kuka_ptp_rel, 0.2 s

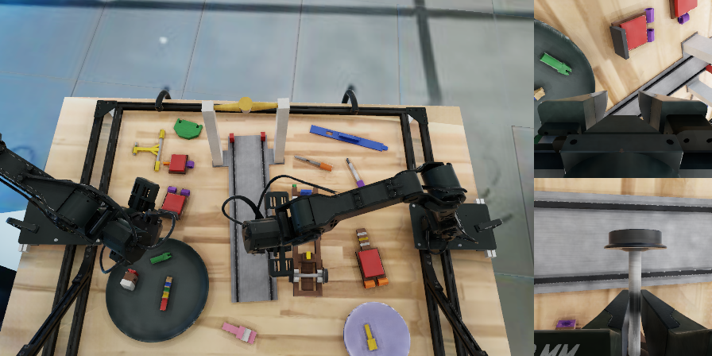R joints 12 114 93 -55 14 5, -51 -28 111, 18 26 -95, 98 4 19, 7. L joints -22 65 51 -65 -27 -2, -29 247 155, 31 -36 -88, 84 -32 43, 34. Camera -307 -1 1037, 40 -1 -92, 1 -100 2

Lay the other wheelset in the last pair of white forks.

R: PTP_REL {A1 -0.83, A2 -2.84, A3 -2.84, A4 -0.04, A5 1.31, A6 -0.86}
R: GRIP(0.0)
L: GRIP(33.6)
